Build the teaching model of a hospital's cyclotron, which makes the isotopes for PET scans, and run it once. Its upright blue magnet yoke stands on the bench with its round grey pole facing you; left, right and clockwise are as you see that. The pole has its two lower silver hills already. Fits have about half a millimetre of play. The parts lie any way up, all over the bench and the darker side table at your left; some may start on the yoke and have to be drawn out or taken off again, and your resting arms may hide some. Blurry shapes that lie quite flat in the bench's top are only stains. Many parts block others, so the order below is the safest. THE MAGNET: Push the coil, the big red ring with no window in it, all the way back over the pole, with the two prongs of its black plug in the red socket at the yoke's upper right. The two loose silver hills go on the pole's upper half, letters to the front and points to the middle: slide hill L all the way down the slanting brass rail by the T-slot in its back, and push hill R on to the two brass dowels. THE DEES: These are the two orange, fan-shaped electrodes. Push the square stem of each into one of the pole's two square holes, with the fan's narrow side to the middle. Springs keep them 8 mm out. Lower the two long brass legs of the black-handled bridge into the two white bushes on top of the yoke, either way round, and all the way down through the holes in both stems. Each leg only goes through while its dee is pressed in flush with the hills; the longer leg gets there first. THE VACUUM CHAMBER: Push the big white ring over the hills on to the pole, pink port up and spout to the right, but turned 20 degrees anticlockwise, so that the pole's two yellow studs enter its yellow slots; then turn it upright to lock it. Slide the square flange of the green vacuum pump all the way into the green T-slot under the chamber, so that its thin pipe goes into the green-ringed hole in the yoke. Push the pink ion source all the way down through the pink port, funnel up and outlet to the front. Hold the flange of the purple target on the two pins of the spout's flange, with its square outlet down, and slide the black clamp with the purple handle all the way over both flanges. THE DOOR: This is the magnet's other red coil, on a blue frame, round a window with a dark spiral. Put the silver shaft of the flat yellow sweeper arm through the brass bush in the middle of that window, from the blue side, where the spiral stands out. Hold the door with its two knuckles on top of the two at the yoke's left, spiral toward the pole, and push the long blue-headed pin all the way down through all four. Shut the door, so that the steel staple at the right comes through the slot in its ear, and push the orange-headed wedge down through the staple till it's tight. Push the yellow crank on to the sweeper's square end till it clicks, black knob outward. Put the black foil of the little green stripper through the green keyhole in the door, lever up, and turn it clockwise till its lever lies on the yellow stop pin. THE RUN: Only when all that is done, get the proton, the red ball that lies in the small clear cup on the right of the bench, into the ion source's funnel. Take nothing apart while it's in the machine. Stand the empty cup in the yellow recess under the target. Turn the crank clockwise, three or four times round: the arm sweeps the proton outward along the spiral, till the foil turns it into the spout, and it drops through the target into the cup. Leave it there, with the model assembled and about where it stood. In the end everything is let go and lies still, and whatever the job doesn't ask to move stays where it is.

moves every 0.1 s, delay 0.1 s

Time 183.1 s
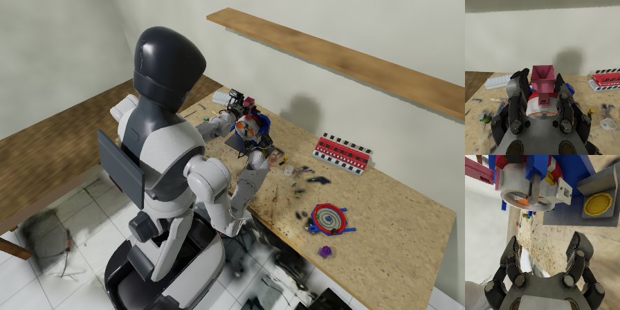C550 R526744478489540591557577473100e496733353 L523696511559501581581501441047e414726451

L500506500
L500504500
L500504500e500501495
L500504500e500500495
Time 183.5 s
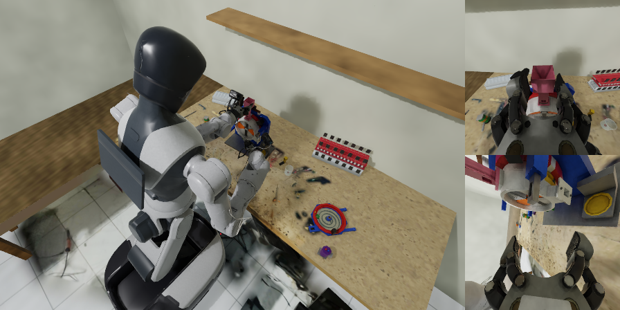C550 R526744478489540591557577473100e496733353 L523697510559500581581501441047e413727450

L500504500
L500503500
L500503500
L500503500
L500503500
L500503500
L500503500
L500502500
L500502500
hold
